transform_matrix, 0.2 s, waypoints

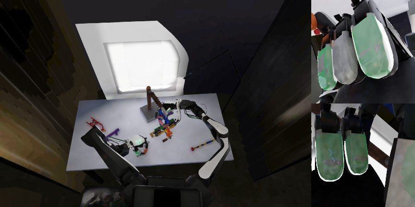R 464 28 183, -44 88 15, -76 -46 46, 17, tips 45 98 72, 49 54 77, 24 79 11, 36 79 -5, 51 78 -21. L 254 137 39, -33 -69 -65, 90 -44 0, 36, tips 20 -107 68, 22 -43 71, 16 -78 7, 32 -76 -5, 50 -74 -17. Camera -192 45 1306, 56 2 -83, 3 -100 0
right matrix: -0.475 -0.762 -0.440 0.464 -0.084 -0.458 0.885 0.028 -0.876 0.458 0.154 0.183; gripper: 0.017; thumb: 0.045 0.098 0.072; index: 0.049 0.054 0.077; middle: 0.024 0.079 0.011; ring: 0.036 0.079 -0.005; little: 0.051 0.078 -0.021
left matrix: 0.283 0.900 -0.332 0.254 0.581 -0.436 -0.687 0.137 -0.763 0.002 -0.647 0.039; gripper: 0.036; thumb: 0.020 -0.107 0.068; index: 0.022 -0.043 0.071; middle: 0.016 -0.078 0.007; ring: 0.032 -0.076 -0.005; little: 0.050 -0.074 -0.017

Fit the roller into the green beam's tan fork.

right matrix: -0.474 -0.763 -0.438 0.463 -0.085 -0.456 0.886 0.028 -0.876 0.457 0.152 0.183; gripper: 0.000
left matrix: 0.282 0.903 -0.324 0.257 0.582 -0.429 -0.691 0.137 -0.763 0.007 -0.646 0.050; gripper: 0.017
